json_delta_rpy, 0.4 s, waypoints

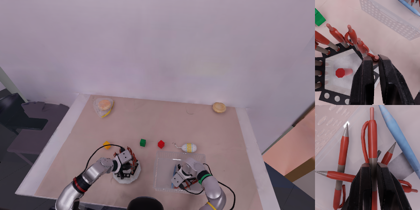R 295 -154 23, -10 12 -99, 72 70 1, 8. L 302 121 161, 37 -56 -75, -82 -57 2, 7. Camera -46 -31 991, 68 3 -73, 6 -100 1

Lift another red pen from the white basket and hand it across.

{"right": {"rotation": {"roll": 0.0, "pitch": -0.1, "yaw": -0.1}, "grip": 0.00}, "left": {"position": {"x": 0.2, "y": -0.8, "z": -8.5}, "rotation": {"roll": -0.4, "pitch": -0.2, "yaw": -0.1}, "grip": 0.27}}
